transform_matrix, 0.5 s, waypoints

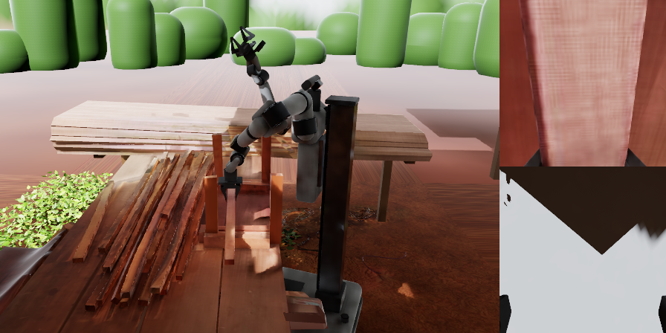R 435 -105 730, 37 40 84, -16 -86 48, 89. L 304 285 71, 0 -1 -100, -92 -40 0, 36. Base. Camera -416 1864 853, 35 -87 -34, -93 -37 0
right matrix: -0.914 -0.161 0.372 0.435 0.313 -0.863 0.397 -0.105 0.257 0.479 0.839 0.730; gripper: 0.089
left matrix: 0.396 -0.918 0.003 0.304 -0.918 -0.396 -0.006 0.285 0.006 -0.001 -1.000 0.071; gripper: 0.036
base: 0.000 0.000 0.000

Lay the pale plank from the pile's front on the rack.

left matrix: 0.394 -0.919 0.001 0.303 -0.919 -0.394 -0.008 0.283 0.007 0.002 -1.000 0.064; gripper: 0.000
